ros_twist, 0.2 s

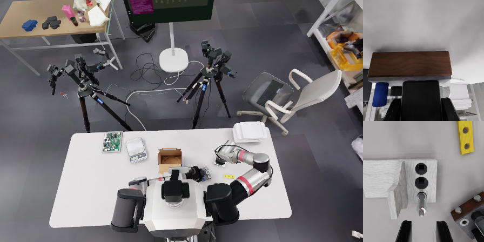R 288 -326 126, -1 0 -100, -92 40 1, 25. L 196 -184 73, 21 -69 -69, 95 30 0, 42. Camera 8 -41 1442, 42 -1 -91, -4 -100 -1

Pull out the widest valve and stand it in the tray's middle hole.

right_twist: {linear: {x: -0.078, y: 0.081, z: 0.048}, angular: {x: 0.00, y: 0.03, z: -0.99}}
right_gripper: {position: 0.024}
left_twist: {linear: {x: 0.000, y: 0.000, z: 0.000}, angular: {x: 0.00, y: 0.00, z: 0.00}}
left_gripper: {position: 0.000}
